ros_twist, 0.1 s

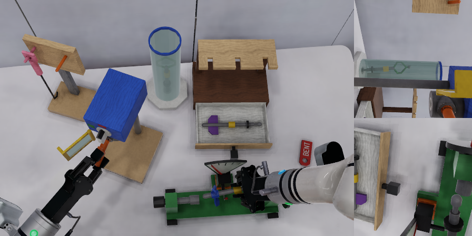R 298 -111 119, 21 36 -91, -96 -12 -26, 15. L 362 164 203, 74 -67 3, 4 9 99, 32. Camera 133 33 914, 39 -4 -92, -9 -100 0

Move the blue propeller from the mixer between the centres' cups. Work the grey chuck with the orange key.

right_twist: {linear: {x: -0.007, y: -0.004, z: -0.038}, angular: {x: 0.03, y: 0.11, z: -0.13}}
right_gripper: {position: 0.000}
left_twist: {linear: {x: 0.000, y: 0.000, z: 0.000}, angular: {x: 0.00, y: 0.00, z: 0.00}}
left_gripper: {position: 0.021}
